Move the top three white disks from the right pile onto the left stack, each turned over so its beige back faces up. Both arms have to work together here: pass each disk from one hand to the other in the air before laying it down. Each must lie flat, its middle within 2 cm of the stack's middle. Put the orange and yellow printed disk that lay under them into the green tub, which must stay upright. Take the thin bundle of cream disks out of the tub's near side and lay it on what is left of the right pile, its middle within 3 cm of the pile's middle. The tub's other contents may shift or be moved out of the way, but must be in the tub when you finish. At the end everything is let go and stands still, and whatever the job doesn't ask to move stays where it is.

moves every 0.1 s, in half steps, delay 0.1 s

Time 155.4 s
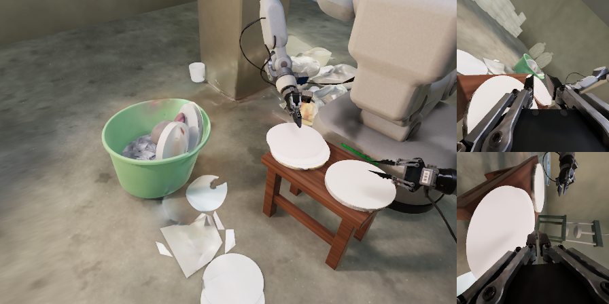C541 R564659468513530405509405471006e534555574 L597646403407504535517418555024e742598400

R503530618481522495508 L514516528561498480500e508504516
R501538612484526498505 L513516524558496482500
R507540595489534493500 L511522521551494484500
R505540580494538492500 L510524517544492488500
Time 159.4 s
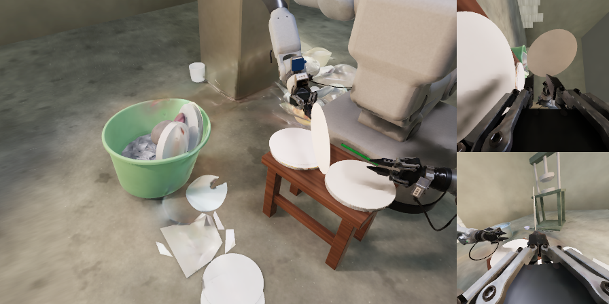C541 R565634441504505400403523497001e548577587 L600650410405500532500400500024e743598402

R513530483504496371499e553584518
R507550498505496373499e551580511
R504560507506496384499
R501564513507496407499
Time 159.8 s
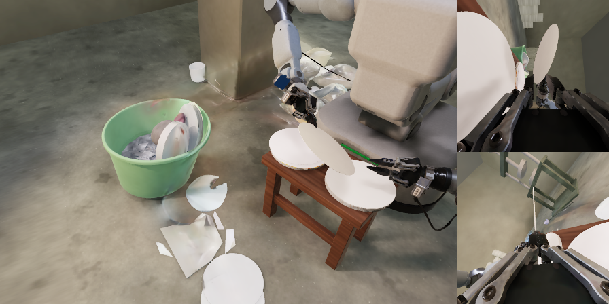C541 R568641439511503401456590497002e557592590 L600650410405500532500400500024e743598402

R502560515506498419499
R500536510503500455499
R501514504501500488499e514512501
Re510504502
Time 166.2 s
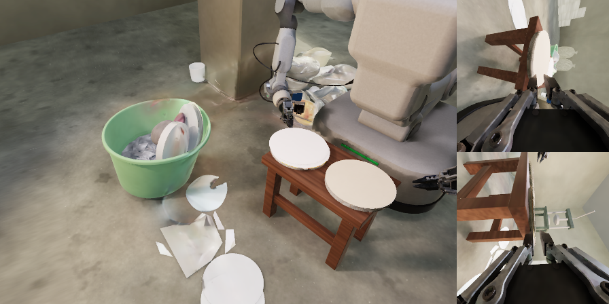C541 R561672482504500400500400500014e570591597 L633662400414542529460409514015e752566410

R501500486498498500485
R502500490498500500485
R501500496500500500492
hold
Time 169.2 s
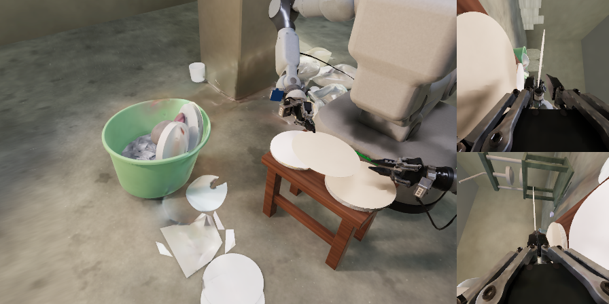C541 R568648440513500401490599499002e562598591 L601650409405500531499400499023e743594399

R498514501502500492499e512512501
Re510506502
hold
hold
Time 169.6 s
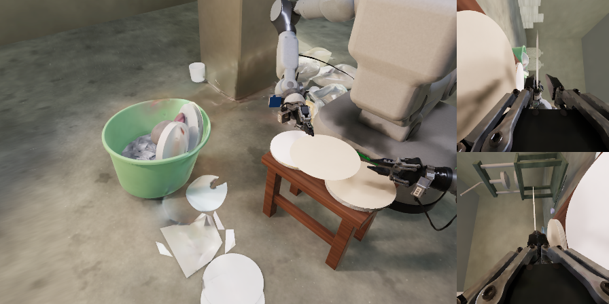C541 R568650441513500401500600500002e564601591 L600650409405500532500400500023e742595398

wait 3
L491500502
L484500504
L471498507500500502494
L462496511500500502494
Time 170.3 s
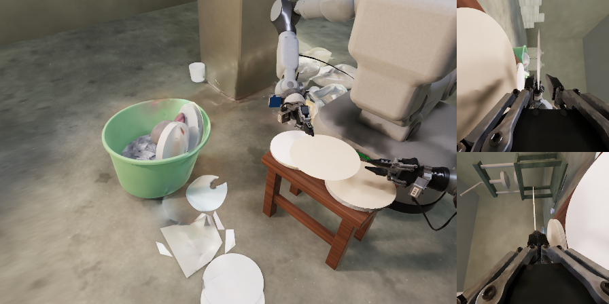C541 R568650441513500401500600500002e564601591 L598651410405501532499400500023e741597398

L467494510500500502493e486524497
L475494510e490514491
L484496506500500500483
L491496502500500500484
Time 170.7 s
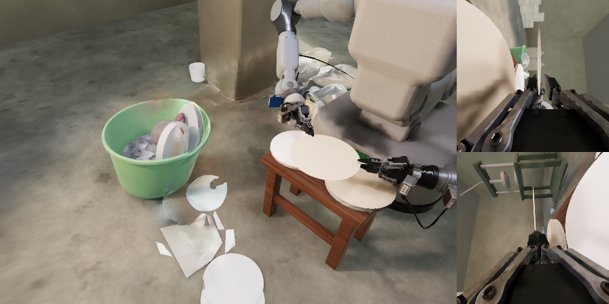C541 R568650441513500401500600500002e564601591 L593651412405501532499400501012e739602399

L496496499500498502492
hold
R500500500500500498514
R500500500500500498514
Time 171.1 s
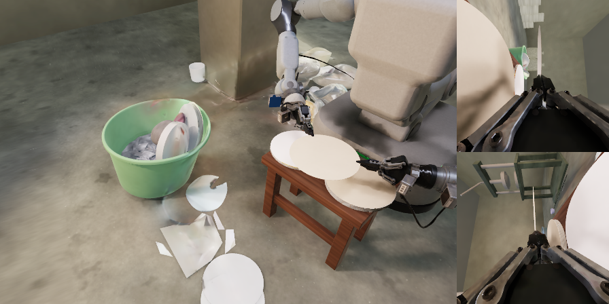C541 R568650441513500401500600500002e564601591 L592651412405501532500400501002e739602399

R500500500500500500512
hold
hold
hold
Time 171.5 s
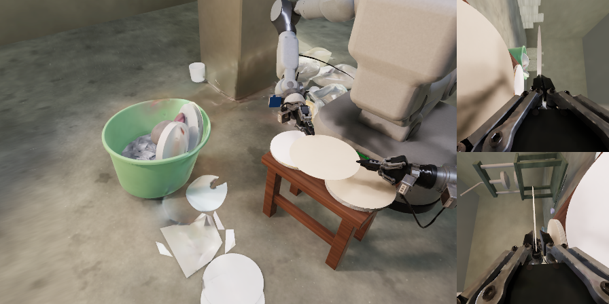C541 R568650441513500401500600500014e564600591 L592650412405500532500400501002e739601398

hold
R498500516 L516500496
R496500532 L533500492
R497504530499494520500 L564516483500500494499
R497506520499488543500 L585528474498500491499
R496506509496482565500 L594542472495500486499
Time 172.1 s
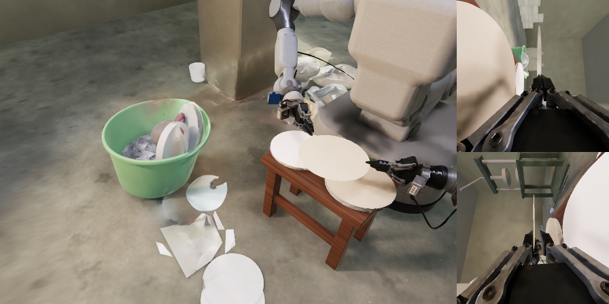C541 R569651445516501401490599500014e562596592 L601651410405501532499400500002e741594396

R497502503493478579500 L593548474496500484499
R495502495488476590495e491504494 L575548480497502489499
R497502489484472595495e496512493 L558548484498500493499
R490504481482472597495 L536542486497500495499
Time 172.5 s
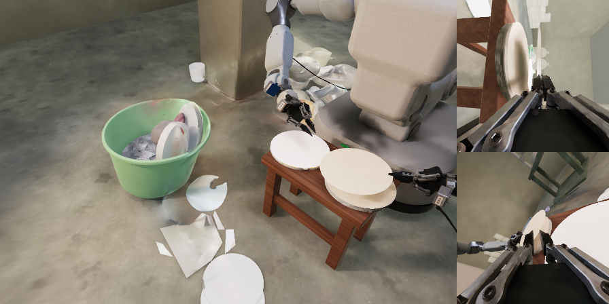C541 R570653446531509405437577487012e558594590 L617659406406508532492400503002e742582392

R491504477480470598500 L526538494
R493504471478468597500 L510520494494500482514
R497504470478468597500 L503510497490500467508
R498504467478466596500e502540482 L496494507486504457509
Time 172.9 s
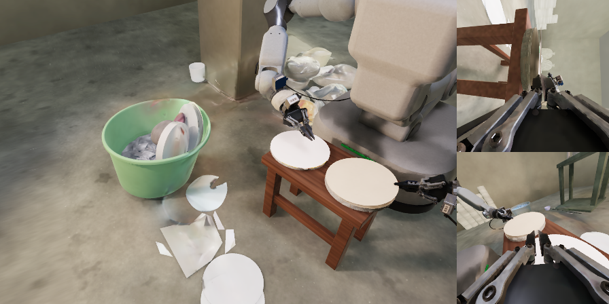C541 R570656443541523412409515462008e556598588 L621666403407519530482402506007e743579393

R501504463479464594500e505548481 L498492510485502453500
R494504459479466594500 L506482500486500466505
R494504457481466592500 L514478495489502479500
R502508459485470585500 L536486486498500493500
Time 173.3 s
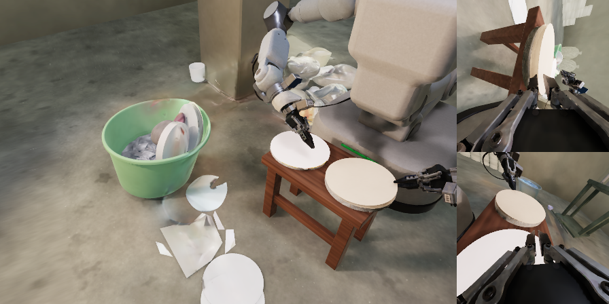C541 R569660437540542419435451442008e556605583 L623666404417548528455412515014e748568401

R502508459488472581500 L550482480500500506500
R503512462492478572500e507548471 L551488478502498509500
R501512461493482562500e514552470 L538486479503498511500
R504518468496488549492 L519492488502500507500
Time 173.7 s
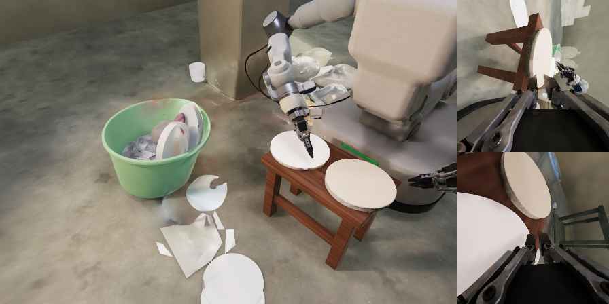C541 R568665430526557422484423439008e555613578 L631661402415544529458410514015e752565409

R502524474498492541492 L510504492
R507528479499492529500
R508534485499490518500
R501530494500494508500
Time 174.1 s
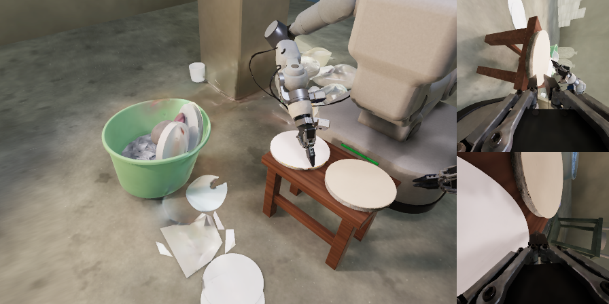C541 R569670425516561422510421440000e557620574 L632661400414542529460409514015e752565410

R498520500
R496508509
R497504520
R492502531
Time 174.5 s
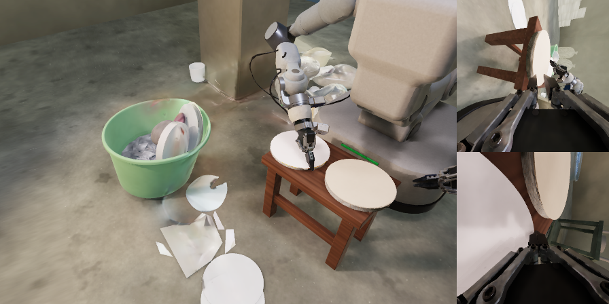C541 R569673426516561422512421440000e557620574 L633661400414542529460409514015e752565410

R491500535
R491500537
R491498535
R491498535
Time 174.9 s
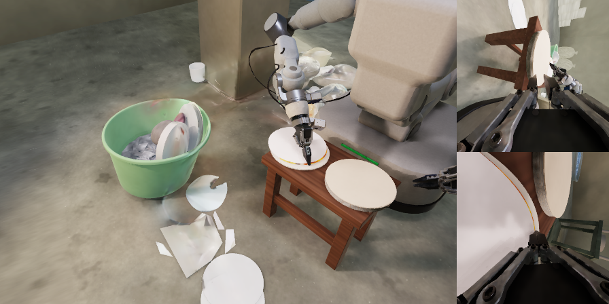C541 R567673432516561422512421440000e557612579 L633661401414542529460409514015e752565410

R491498535e501460527
R491498535e502458525
R491498535
R491498535
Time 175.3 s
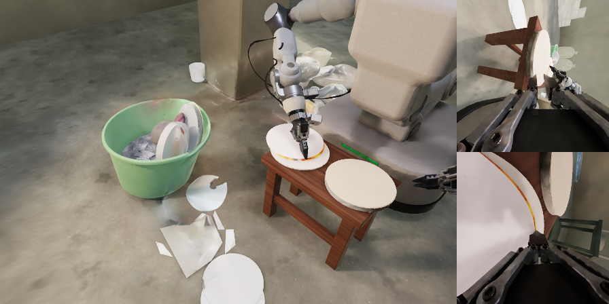C541 R566673439516561422512421440000e556604584 L633661401414542529460409514015e752565410

R491498535
R492494539
R492494541
R496472540485494500514
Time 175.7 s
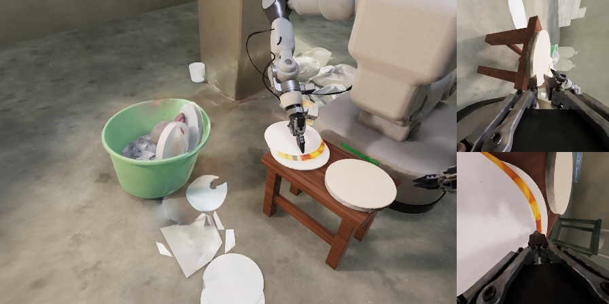C541 R564672446516561422512421440000e552590587 L633661401414542529460409514015e752565410

R500452539471488499505
R501464560470490495505
R504476573469496490500
R506498600472504487505
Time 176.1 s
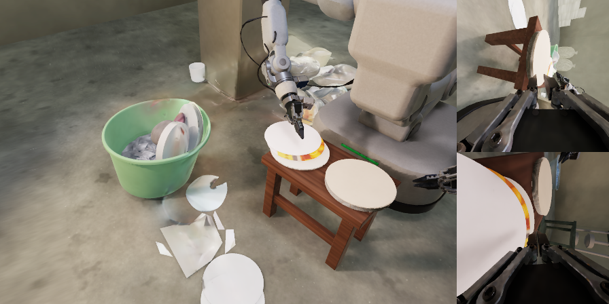C541 R564660453521541411513409461003e540564582 L633661401414542529460409514015e752565410

R502510614474510487505
R500526624479518493508
R498532623481524495506
R503538618486528497507
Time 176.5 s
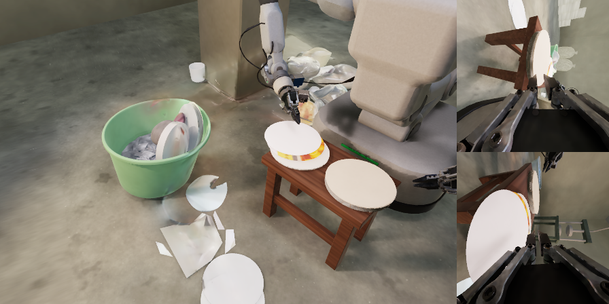C541 R564660474515520403504402481009e537561579 L633661401414542529460409514015e752565410

R499540611490532500505
R502538591494536499500
R504538575499540498500
R506522541499524498500
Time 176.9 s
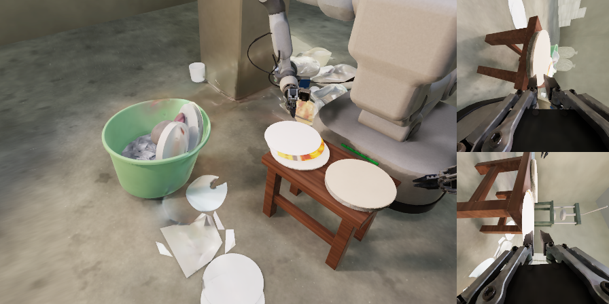C541 R564666494491512401500401488014e545571586 L633661401414542529460409514015e752565410

R506512516500506498500e521510514
hold
hold
hold
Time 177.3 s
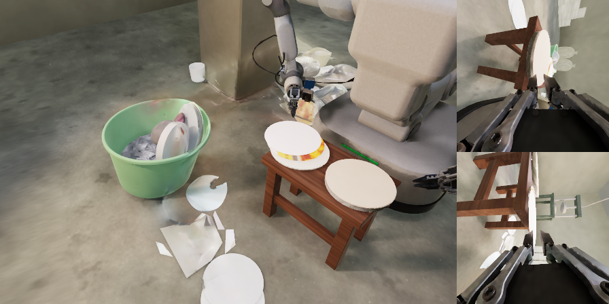C541 R564668497485512402498401488014e550574590 L633661401414542529460409514015e752565410

hold
R495510497491500502500
R491520496483498504500
R481522485482500506500
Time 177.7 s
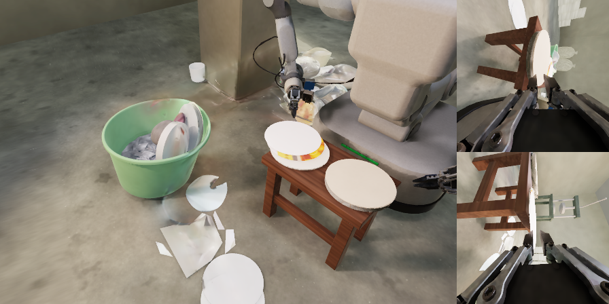C541 R565669497486508401498400492014e553577591 L633661401414542529460409514015e752565410

R478518474486500505500
R485508471493500502500
R487502476
R494498484500500502485e515506506
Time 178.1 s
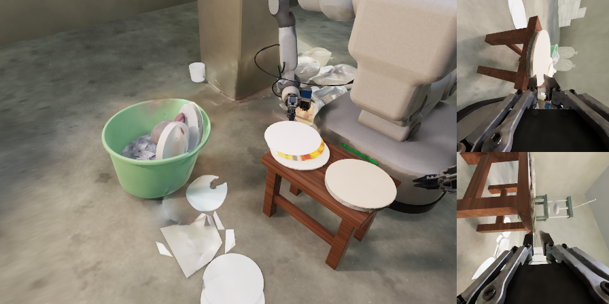C541 R563673493486501401499400499014e561586594 L633661401414542529460409514015e752565410

R497496489498500501485e517506506
R497498497498500500492
hold
hold
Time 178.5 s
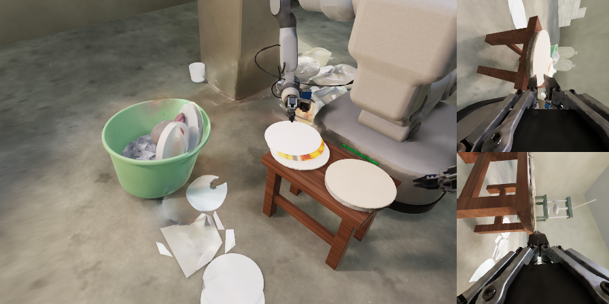C541 R563672491487500401499400500002e563587595 L633661401414542529460409514015e752565410

hold
hold
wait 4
R500484500 L485494502506490510500
R500468500 L472490505512482517500
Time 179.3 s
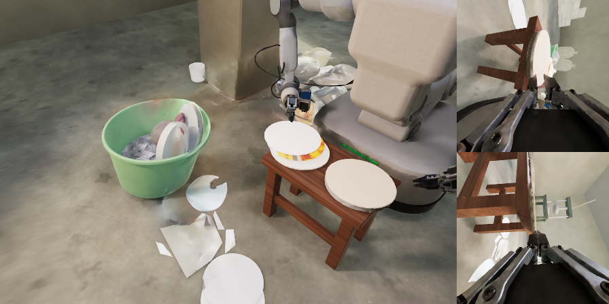C541 R562672491487500401500400500002e562586595 L632661400413541528461409513015e752566410

R496444493496492491499 L467490510514482520506
R491428487491482479499 L467490510514484520506
R489422462487482460499 L467490510512486517507
R494422441487488443499e458462477 L467492510510488517500
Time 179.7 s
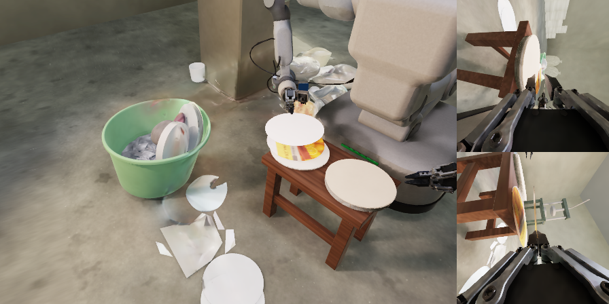C541 R560661489494497400488401504002e553578591 L626658402406527520473404501020e751570408

R502420410491490430499 L467488510508492516500
R505422390495490422499 L467490510507494514500
R512422379496492417499 L465490510505498512500
R513422375498492417499 L465488510503500511500
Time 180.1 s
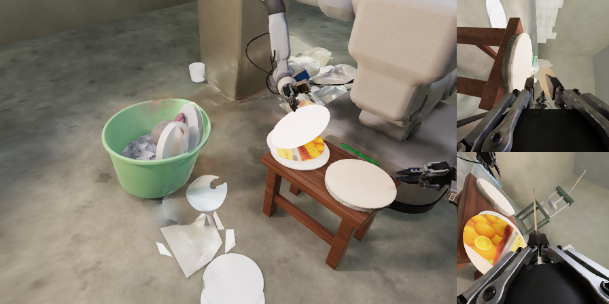C541 R559647471496495400439421506002e546572587 L619656404403515516483402494023e750577405

R517426383501492416499 L465488508501502513500
R515428390503492414499 L467490508501504513500
R520440410503492408499 L467490508500506510500
R519448422503492400499 L467490510498508508500
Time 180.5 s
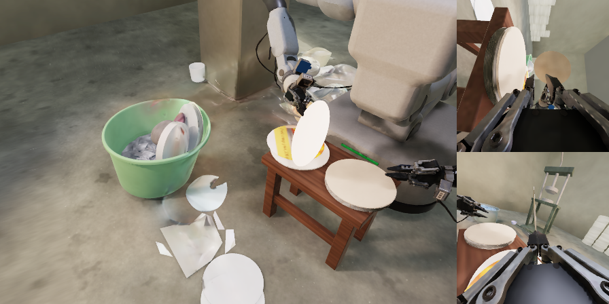C541 R561637450498501400404471502002e546573587 L612654406402507518491401493023e747584402

R521468439501492389499e536554521 L468490511496508507500
R522482452501492381499e546570524 L471492509496508507500
R521506466501494372499e552582521 L471492507497510505500
R520522476500494368499e554586516 L471492507497510505500
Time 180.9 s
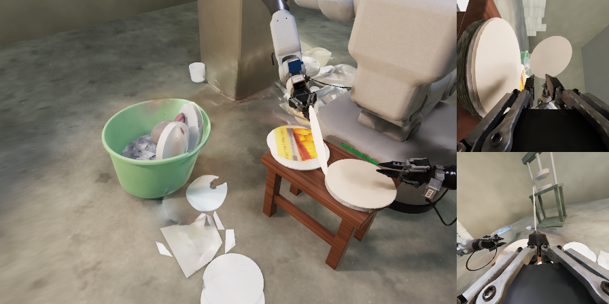C541 R564635440503505400407537499002e551581589 L606652408403503524496400496023e745589400

R515546491504492371499e551584509 L476494506495508505500
R512562503506492378499 L480496505495508503500
R505564512505496398499 L483496504497506503500
R508560516506498411499 L485496502497504503500
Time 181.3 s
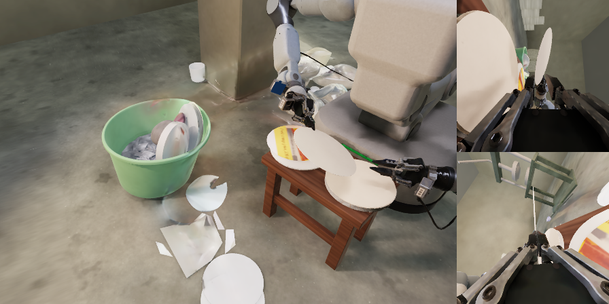C541 R567644439512502401470595498002e560595591 L602650409405501530499400499023e743593399

R505538512504498450499 L493498502
R501514502501500488499e514514501
Re512508503
hold
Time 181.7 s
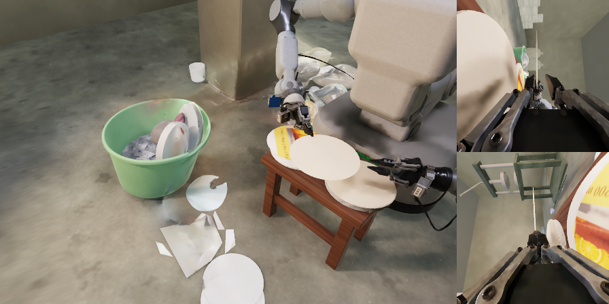C541 R568651440513501401500600500002e563600590 L601650409405500532500400500023e742595398

hold
R504500501
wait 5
L491502504
L482502506
